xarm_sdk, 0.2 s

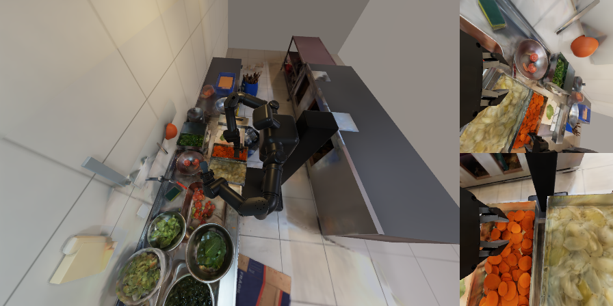R 209 -74 75, -15 -10 -98, 99 0 -15, 43. L 448 240 231, 30 -64 -71, -91 -43 0, 49. Camera 239 648 1185, 4 -53 -85, -99 -10 1
right.set_servo_cartesian([208.7, -73.5, 74.9, -171.1, 5.6, 90.9])
right.set_gripper_position(346)
left.set_servo_cartesian([448.5, 239.6, 231.2, 180.0, -45.0, -64.8])
left.set_gripper_position(393)

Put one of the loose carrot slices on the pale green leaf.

right.set_servo_cartesian([195.3, -62.9, 55.0, -170.3, 5.4, 90.9])
right.set_gripper_position(348)
left.set_gripper_position(401)
